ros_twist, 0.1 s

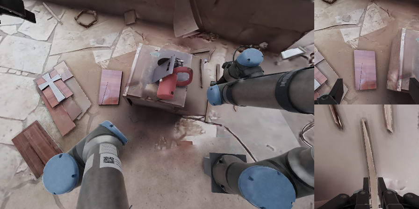R 417 -312 120, -4 1 -100, -26 -97 1, 14. L 378 371 610, 49 -1 -87, 2 -100 3, 87. Camera 107 4 841, 29 4 -96, 6 -100 -3

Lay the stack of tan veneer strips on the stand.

right_twist: {linear: {x: 0.021, y: -0.004, z: -0.006}, angular: {x: -0.01, y: 0.00, z: -0.66}}
right_gripper: {position: 0.015}
left_twist: {linear: {x: 0.000, y: 0.000, z: 0.000}, angular: {x: 0.00, y: 0.00, z: 0.00}}
left_gripper: {position: 0.087}
